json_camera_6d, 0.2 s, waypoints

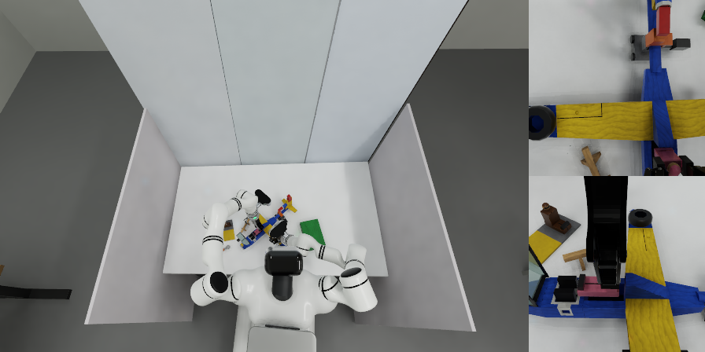R 58 316 1472, -31 7 95, 75 -60 29, 48. L -32 272 1464, 14 57 81, 65 57 -51, 22. Camera 1522, -2 -46 -89
{"right": {"position": [0.058, 0.316, 1.472], "rotation": [-0.587, -0.799, -0.130, 0.748, -0.597, 0.290], "gripper": 0.048}, "left": {"position": [-0.032, 0.272, 1.464], "rotation": [0.748, -0.596, 0.293, 0.649, 0.565, -0.509], "gripper": 0.022}}

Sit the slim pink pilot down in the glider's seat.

{"right": {"position": [0.058, 0.317, 1.472], "rotation": [-0.587, -0.799, -0.130, 0.751, -0.597, 0.281], "gripper": 0.004}, "left": {"position": [-0.032, 0.271, 1.465], "rotation": [0.749, -0.595, 0.291, 0.648, 0.567, -0.508], "gripper": 0.000}}
